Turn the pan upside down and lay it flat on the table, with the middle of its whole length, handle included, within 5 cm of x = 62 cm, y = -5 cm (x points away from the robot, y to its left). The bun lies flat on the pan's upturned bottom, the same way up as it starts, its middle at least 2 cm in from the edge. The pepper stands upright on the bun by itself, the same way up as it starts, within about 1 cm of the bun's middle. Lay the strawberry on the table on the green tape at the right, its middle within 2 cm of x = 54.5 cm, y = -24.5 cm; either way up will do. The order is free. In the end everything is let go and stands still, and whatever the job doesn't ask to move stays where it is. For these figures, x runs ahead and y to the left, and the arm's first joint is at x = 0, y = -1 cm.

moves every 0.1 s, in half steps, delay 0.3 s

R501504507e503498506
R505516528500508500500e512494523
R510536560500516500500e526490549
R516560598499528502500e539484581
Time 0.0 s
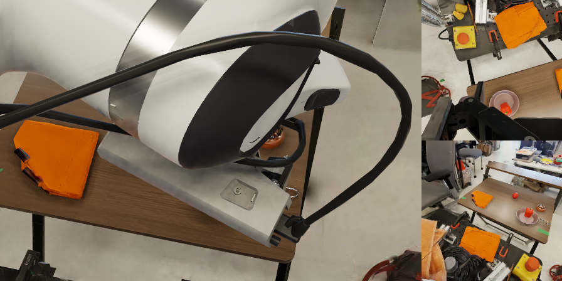C558 R496631313482598493411487544088e442557219

R519588634498538503500e553484619
R525616660496548503500e564488652
R530644677493558501500e567498679
R530668684491564500500e566514702
R531690682490570497500e559534714
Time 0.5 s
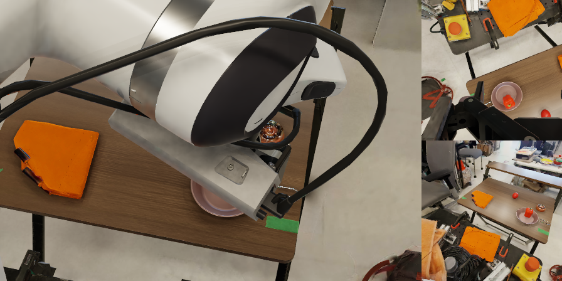C558 R498640325481598496417487555088e446556228

R532708673490572494500e549554720
R531722657490572490500e537574717
R530726638490572485500e521592709
R531720616490568481500e507604692
R531708593493564480500e497610670
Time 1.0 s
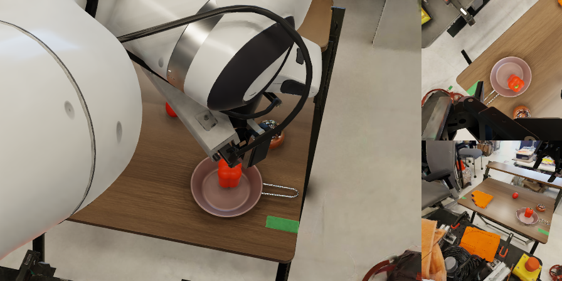C558 R502672355482598500445490583088e455559260

R532686570496556479500e491608644
R530658553497548480500e488600617
R527622538498538483500e485584588
R521580528500528488500e487560559
R516540520499518493500e490536534
